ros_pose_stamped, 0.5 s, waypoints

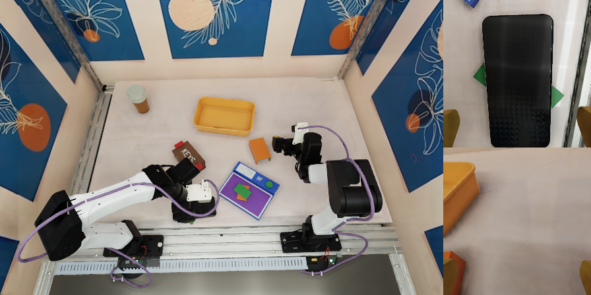R 385 -273 74, 87 19 -45, 14 -98 -15, 93. L 127 109 74, 3 -26 -96, -99 -11 0, 92. Camera -172 -12 961, 51 0 -86, -2 -100 -2
right_pose: {position: {x: 0.3848, y: -0.2728, z: 0.0736}, orientation: {x: -0.850, y: -0.019, z: -0.516, w: 0.102}}
right_gripper: {position: 0.0930}
left_pose: {position: {x: 0.1269, y: 0.1086, z: 0.0737}, orientation: {x: 0.738, y: -0.662, z: 0.098, w: 0.089}}
left_gripper: {position: 0.0924}

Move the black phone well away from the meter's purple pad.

right_pose: {position: {x: 0.3849, y: -0.2727, z: 0.0738}, orientation: {x: -0.850, y: -0.019, z: -0.516, w: 0.102}}
left_pose: {position: {x: 0.1241, y: 0.1051, z: 0.0361}, orientation: {x: 0.731, y: -0.661, z: 0.140, w: 0.098}}
left_gripper: {position: 0.0927}
